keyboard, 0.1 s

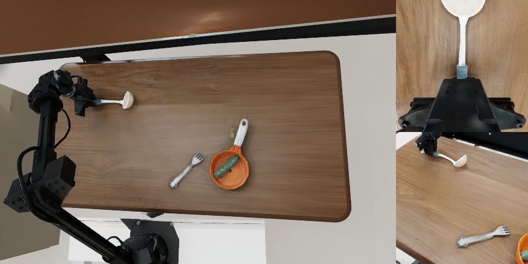R -424 689 237, -1 100 2, -2 2 -100, 13. Camera 711, -18 96 20, 98 19 0

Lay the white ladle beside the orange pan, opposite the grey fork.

> r2 w1 x13
